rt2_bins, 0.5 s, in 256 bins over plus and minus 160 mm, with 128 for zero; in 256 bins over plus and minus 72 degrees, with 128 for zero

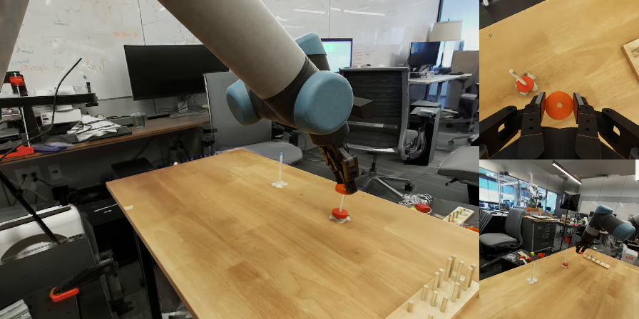R 678 1 135, 33 -15 -93, -42 -91 -1, 34. Camera 206 -351 381, 49 81 -32, 84 -53 -5

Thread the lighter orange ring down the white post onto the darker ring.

0 171 152 131 129 129 128 254
